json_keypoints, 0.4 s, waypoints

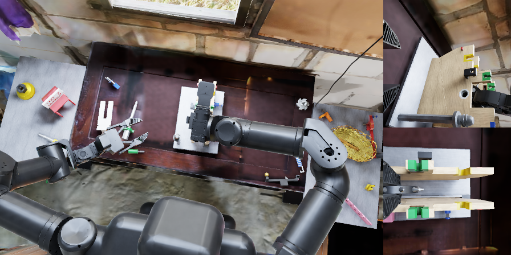R 413 -3 172, 27 1 -96, 3 -100 0, 10. L 363 210 109, 60 -73 -32, -80 -59 -15, 46. Camera 148 -8 1376, 19 3 -98, 16 -99 0
{"right": {"points": [380.9, -3.9, 287.4, 412.9, 12.0, 171.9, 413.7, -18.0, 171.8]}, "left": {"points": [290.7, 297.5, 148.1, 336.5, 190.3, 104.6, 389.0, 229.1, 114.4]}}

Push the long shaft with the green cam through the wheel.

{"right": {"points": [381.1, -4.0, 287.4, 413.1, 6.9, 171.9, 413.6, -13.0, 171.8]}, "left": {"points": [246.6, 318.4, 153.9, 311.9, 229.4, 96.4, 342.9, 286.3, 81.8]}}
